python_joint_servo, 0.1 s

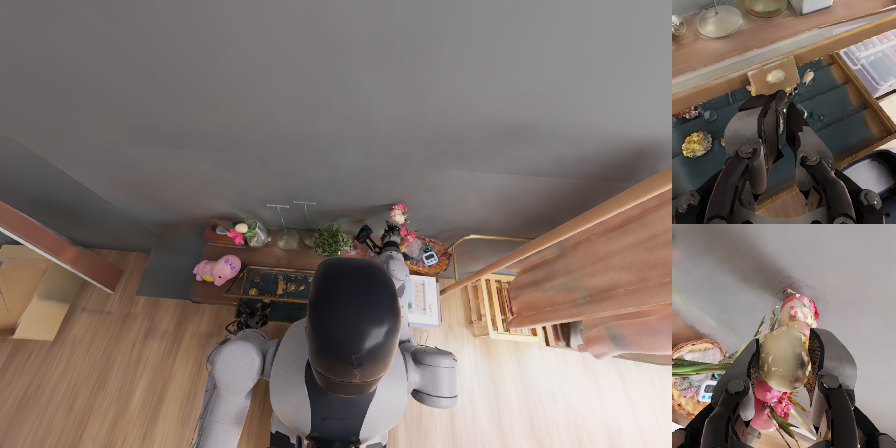R joints -70 -92 69 -131 -129 -54 70, 487 -159 404, 92 -5 -38, 34 -33 88, 34. L joints 150 -80 -115 -120 84 -37 20, 187 304 170, 84 -39 -36, -42 -91 1, 0. Camera 19 18 1316, 45 3 -89, 9 -100 1
right.servo_j([-1.213, -1.598, 1.210, -2.290, -2.248, -0.943, 1.217])
right.gripper.move(0.034)
left.servo_j([2.615, -1.398, -2.009, -2.092, 1.471, -0.645, 0.357])
left.gripper.move(0.000)

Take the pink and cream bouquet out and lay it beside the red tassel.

right.servo_j([-1.213, -1.586, 1.276, -2.317, -2.118, -0.970, 1.254])
right.gripper.move(0.000)
left.servo_j([2.619, -1.381, -2.008, -2.101, 1.448, -0.632, 0.344])
